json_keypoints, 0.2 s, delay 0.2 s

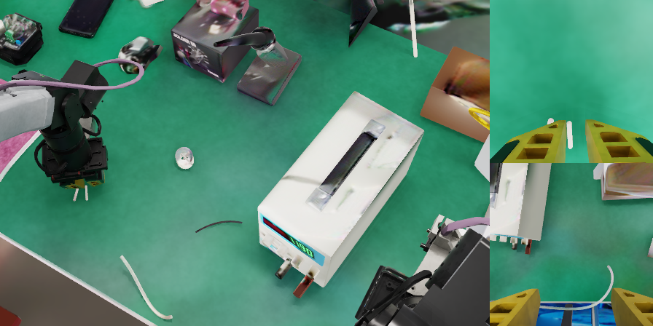R 283 -277 312, 49 0 -87, 0 -100 0, 52. L 325 268 18, -2 -3 -100, 63 -78 1, 14. Camera 45 -201 947, 42 23 -88, 49 -87 0
{"right": {"points": [224.2, -276.1, 416.3, 283.2, -240.4, 311.6, 283.0, -312.6, 311.9]}, "left": {"points": [327.8, 271.0, 137.8, 335.5, 254.6, 18.0, 314.4, 280.7, 17.8]}}

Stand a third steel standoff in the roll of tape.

{"right": {"points": [224.3, -275.9, 416.4, 283.2, -240.5, 311.6, 282.9, -312.5, 311.9]}, "left": {"points": [326.4, 270.8, 135.1, 332.2, 254.5, 15.2, 311.6, 280.0, 15.3]}}
